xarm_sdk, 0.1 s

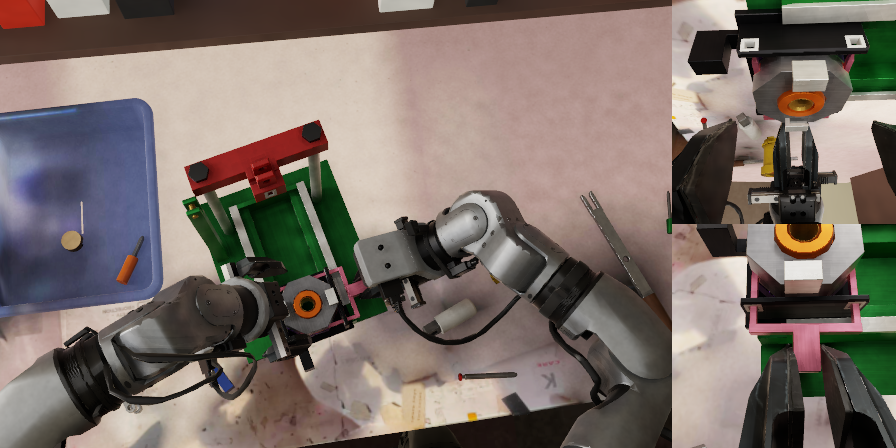R 271 -26 51, -18 68 -71, 97 25 0, 14. L 248 56 96, 15 -48 -87, 97 26 3, 74. Camera 107 22 899, 27 -3 -96, -9 -100 0
right.set_servo_cartesian([271.0, -26.1, 51.3, -179.7, -44.5, 104.3])
right.set_gripper_position(147)
left.set_servo_cartesian([247.7, 56.0, 95.6, 178.2, 29.9, 104.1])
left.set_gripper_position(791)

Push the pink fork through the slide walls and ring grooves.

right.set_servo_cartesian([270.2, -23.0, 51.6, -179.5, -44.2, 104.5])
right.set_gripper_position(0)
left.set_servo_cartesian([247.7, 56.0, 95.5, 178.2, 29.9, 104.0])
left.set_gripper_position(794)
